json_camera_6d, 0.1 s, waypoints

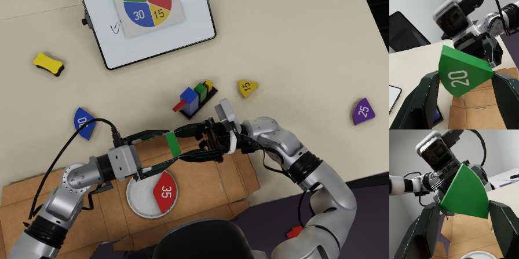R -28 29 762, -94 12 -31, -29 -75 60, 49. L -49 31 752, 92 -32 21, 33 94 -1, 49. Camera 929, 0 -31 -95
{"right": {"position": [-0.028, 0.029, 0.762], "rotation": [0.156, -0.651, -0.743, -0.291, -0.749, 0.596], "gripper": 0.049}, "left": {"position": [-0.049, 0.031, 0.752], "rotation": [0.190, -0.079, -0.979, 0.330, 0.944, -0.012], "gripper": 0.049}}

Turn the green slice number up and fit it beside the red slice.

{"right": {"position": [-0.028, 0.029, 0.763], "rotation": [0.166, -0.656, -0.737, -0.296, -0.746, 0.597], "gripper": 0.062}, "left": {"position": [-0.048, 0.031, 0.751], "rotation": [0.193, -0.083, -0.978, 0.341, 0.940, -0.013], "gripper": 0.039}}
